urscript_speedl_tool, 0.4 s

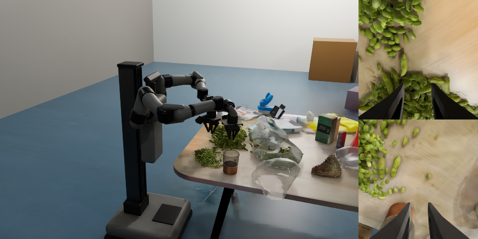R 287 696 1613, 0 100 0, 98 0 22, 20. L 189 724 1779, 0 100 0, -61 0 80, 32. Base. Camera 830, 0 34 94, 100 0 0

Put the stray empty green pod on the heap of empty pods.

speedl(in_tool([0.000, 0.000, 0.000, 0.00, 0.00, 0.00]), a=5) # right
rq_move(199) # right
speedl(in_tool([0.000, 0.000, 0.000, 0.00, 0.00, 0.00]), a=5) # left
rq_move(164) # left
set_base([0.041, 0.000, 0.000])
